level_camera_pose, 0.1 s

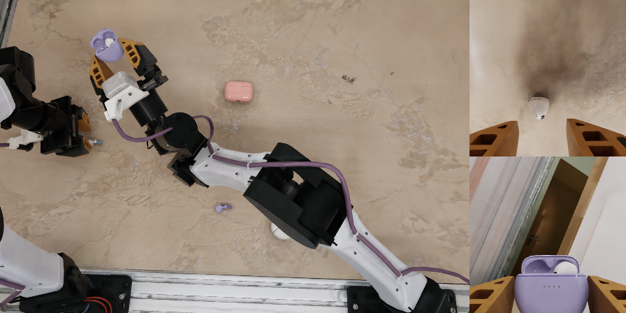R -203 592 382, -52 -43 74, 84 -38 38, 49. L -297 769 294, 33 94 5, -14 -1 99, 30. Camera 802, 1 95 31, 100 -1 0
R449648345448457574584462538049 L426692324533594505486499599030

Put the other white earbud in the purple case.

R449648345448457574584462538042 L425698323534594503489501599029
